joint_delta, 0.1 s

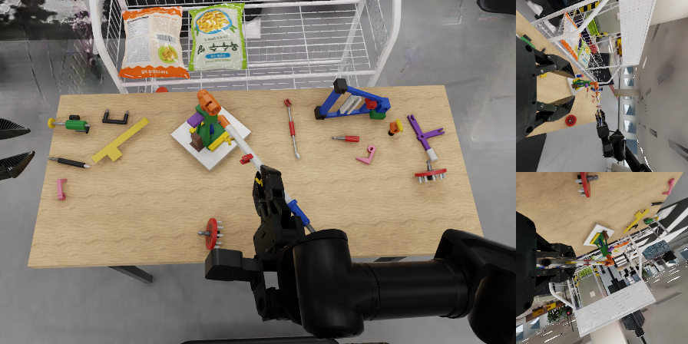R joints -39 -30 79 -132 -49 81 -77, 433 -9 179, 95 14 -26, 30 -39 87, 16. L joints -30 66 -41 -54 66 -20 -85, 476 401 242, 34 -92 -21, -94 -35 -1, 44. Camera 157 10 846, 38 -2 -92, -3 -100 0

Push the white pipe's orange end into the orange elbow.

R489508513518514491505484 L500500500500500500500501
